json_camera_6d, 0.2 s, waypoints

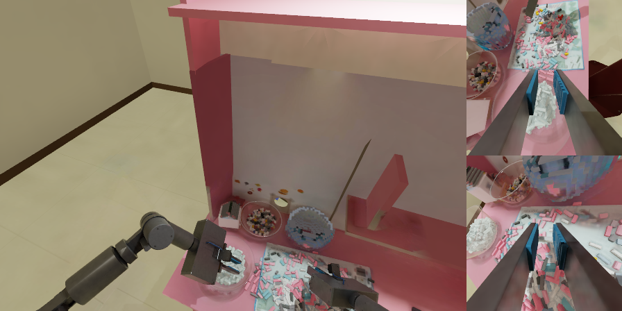R 259 370 707, -26 8 96, 94 25 24, 18. L 6 333 667, 67 58 47, -20 74 -64, 20. Base. Camera 840, -1 -75 -66
{"right": {"position": [0.259, 0.370, 0.707], "rotation": [0.220, -0.966, 0.139, 0.940, 0.248, 0.236], "gripper": 0.018}, "left": {"position": [0.006, 0.333, 0.667], "rotation": [0.720, -0.332, -0.610, -0.197, 0.745, -0.638], "gripper": 0.020}, "base": [0.000, 0.000, 0.000]}

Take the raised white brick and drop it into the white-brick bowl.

{"right": {"position": [0.218, 0.368, 0.686], "rotation": [0.415, -0.893, 0.173, 0.805, 0.449, 0.387], "gripper": 0.005}, "left": {"position": [0.008, 0.344, 0.650], "rotation": [0.609, -0.469, -0.640, -0.210, 0.683, -0.700], "gripper": 0.020}, "base": [0.000, 0.000, 0.000]}
